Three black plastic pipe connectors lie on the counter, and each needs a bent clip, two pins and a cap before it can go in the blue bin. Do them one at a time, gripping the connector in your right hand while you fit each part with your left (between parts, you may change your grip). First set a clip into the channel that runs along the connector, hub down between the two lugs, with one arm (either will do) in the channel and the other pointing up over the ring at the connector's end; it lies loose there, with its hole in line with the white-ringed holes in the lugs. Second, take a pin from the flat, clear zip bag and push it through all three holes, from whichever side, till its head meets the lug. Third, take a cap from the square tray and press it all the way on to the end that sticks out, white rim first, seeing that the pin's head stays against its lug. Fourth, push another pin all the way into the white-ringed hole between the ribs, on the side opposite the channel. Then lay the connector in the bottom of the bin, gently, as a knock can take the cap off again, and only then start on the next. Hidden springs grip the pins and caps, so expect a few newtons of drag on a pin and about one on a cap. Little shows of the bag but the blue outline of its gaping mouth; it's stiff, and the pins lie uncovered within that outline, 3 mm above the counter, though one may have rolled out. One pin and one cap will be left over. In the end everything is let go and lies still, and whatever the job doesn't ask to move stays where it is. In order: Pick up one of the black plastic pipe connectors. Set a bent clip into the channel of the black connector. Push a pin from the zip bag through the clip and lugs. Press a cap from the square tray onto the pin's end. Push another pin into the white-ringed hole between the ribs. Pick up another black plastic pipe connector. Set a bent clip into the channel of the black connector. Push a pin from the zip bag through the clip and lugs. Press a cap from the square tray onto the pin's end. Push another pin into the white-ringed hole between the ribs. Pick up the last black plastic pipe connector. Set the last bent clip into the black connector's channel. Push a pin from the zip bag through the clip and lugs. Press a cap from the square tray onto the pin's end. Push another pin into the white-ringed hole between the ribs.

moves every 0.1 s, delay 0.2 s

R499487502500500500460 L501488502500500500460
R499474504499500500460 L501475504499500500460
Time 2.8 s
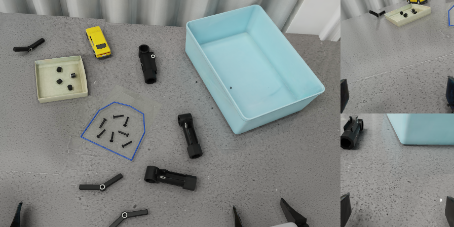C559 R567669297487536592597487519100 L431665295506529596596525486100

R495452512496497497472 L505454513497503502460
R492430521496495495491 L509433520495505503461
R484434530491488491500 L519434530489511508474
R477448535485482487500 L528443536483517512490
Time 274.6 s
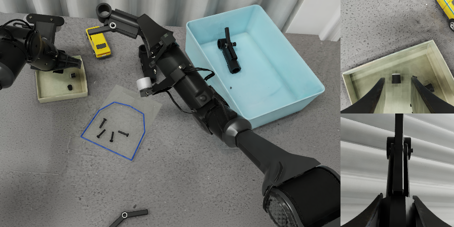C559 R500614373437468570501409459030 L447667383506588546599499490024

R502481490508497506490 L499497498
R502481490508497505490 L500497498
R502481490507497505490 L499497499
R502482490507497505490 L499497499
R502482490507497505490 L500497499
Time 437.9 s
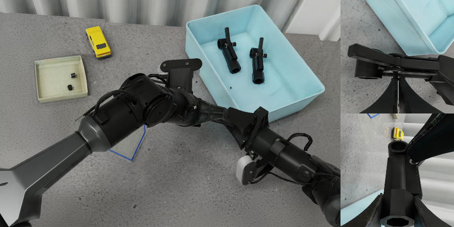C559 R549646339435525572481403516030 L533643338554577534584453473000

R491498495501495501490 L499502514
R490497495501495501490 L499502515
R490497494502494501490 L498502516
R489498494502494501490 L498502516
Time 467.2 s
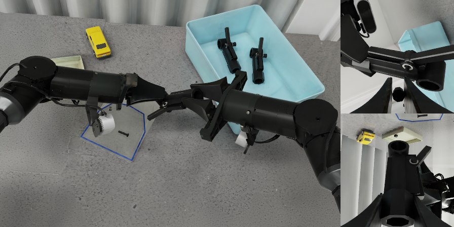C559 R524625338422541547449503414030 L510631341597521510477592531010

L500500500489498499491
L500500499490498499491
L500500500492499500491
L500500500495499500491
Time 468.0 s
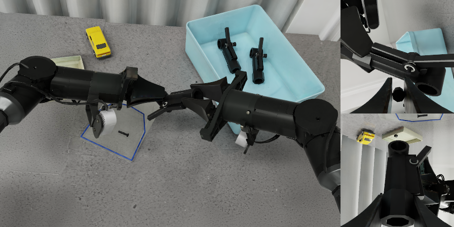C559 R524625338422541547449503414030 L510631341597522510477596516010

L500499500496500500491
L500499499492499499491
L500499499488498499491
L500500499487498499491
L500500499488498499491
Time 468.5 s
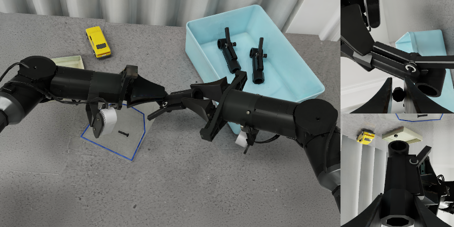C559 R524625338422541547449503414030 L510631341597522510477597510010

L500500499490498499491
L500500499494499500491
L500500499497500500491
hold
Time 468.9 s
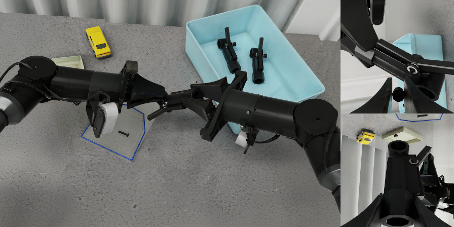C559 R524625338422541547449503414030 L510631341597522510478598498010

hold
hold
L500499499495499500491
L500499499490499499491
L500499499486498499491
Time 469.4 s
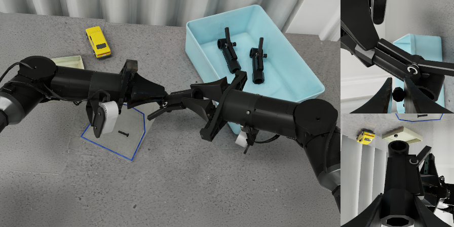C559 R524625338422541547449503414030 L510631341597522510478598495010

L500499499484497499491
L500499499486497499491
L500499499488498499491
L500499499493499500491
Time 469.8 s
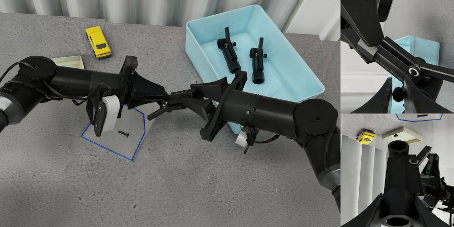C559 R524625338422541547449503414030 L510631341597522510480596480010

L500499499497500500491
hold
hold
hold
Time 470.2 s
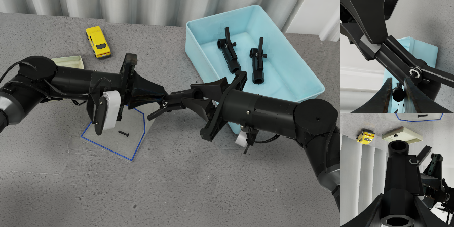C559 R524625338422541547449503414030 L510631341597523510481594472010

L500499499497500500491
L500499499493499499491
L500499499488498499491
L500499499485497499491
L500499499484497499491
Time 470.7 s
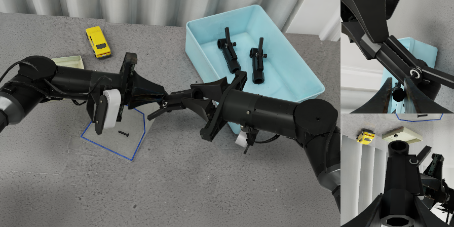C559 R524625338422541547449503414030 L510631341597523510481593467010

L500499499485497499491
L500499499489498499491
L500499499491499499491
L500499499495499500491
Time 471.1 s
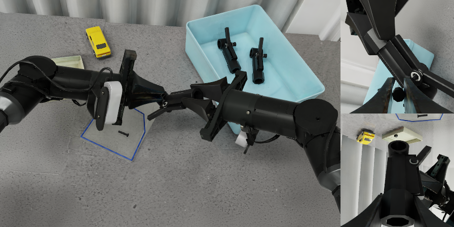C559 R524625338422541547449503414030 L510631341597523510484586452010

hold
hold
hold
hold
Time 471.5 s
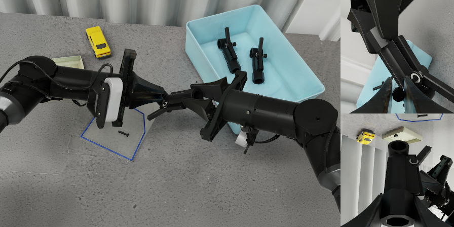C559 R524625338422541547449503414030 L510631341597523509485583446010

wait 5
L500498500497499499491
L500498500493499499491
L500499500488498499491
L501499500484497499491
L501499500483497499491
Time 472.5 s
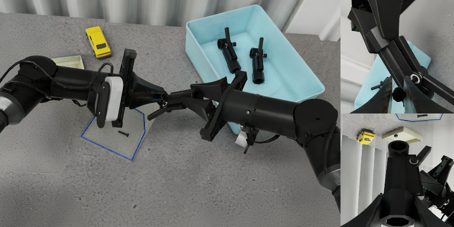C559 R524625338422541547449503414030 L510631341597524509486581443010

L500499500484497499491
L500500500488497499491
L500500500490498499491
L500500500494499499491
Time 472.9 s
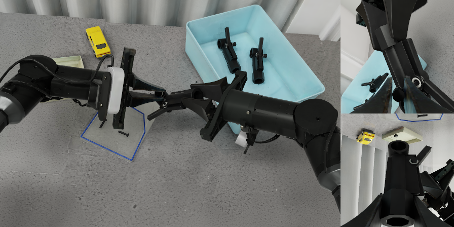C559 R524625338422541547449503414030 L510631341597524509489570429010

L500500500497499499491
hold
hold
L500500500496499499491
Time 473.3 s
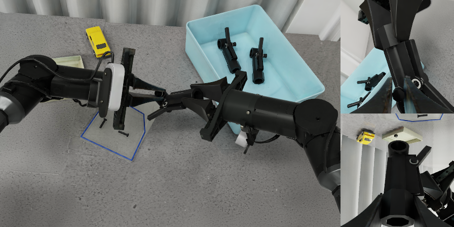C559 R524625338422541547449503414030 L510631341597524509491565425010

L500500500492498499491
L500500501487497499491
L500500501484497499491
L500500501484497499491
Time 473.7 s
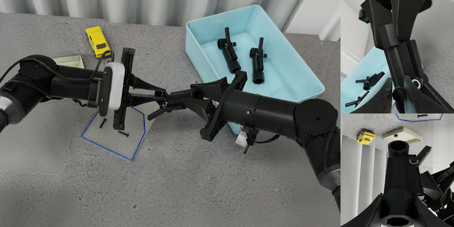C559 R524625338422541547449503414030 L510631341597524509492562422010

L500500501485497499491
L500500501489498499491
L500500501491498499491
L500500501495499499491
